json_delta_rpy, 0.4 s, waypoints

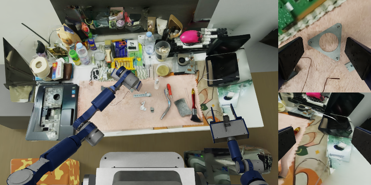R 386 -395 137, 93 1 -37, 11 -96 26, 86. L 561 66 21, 18 -10 -98, -48 -88 0, 65. Camera 57 19 1264, 35 0 -94, 0 -100 0

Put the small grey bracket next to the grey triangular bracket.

{"right": {"position": {"x": -0.1, "y": 0.3, "z": -0.1}}, "left": {"position": {"x": 0.5, "y": -0.3, "z": 30.6}, "rotation": {"roll": 0.2, "pitch": 0.1, "yaw": 0.0}, "grip": 0.48}}
